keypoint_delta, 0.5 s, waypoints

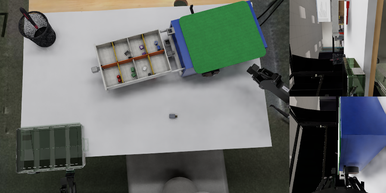R 322 715 204, -77 1 63, 1 100 0, 19. L -220 752 -116, -17 0 99, 0 100 0, 53. Camera 816, 0 98 17, 100 0 0

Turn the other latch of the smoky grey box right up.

R500500500500496500500505500 L493496494502505500502495500
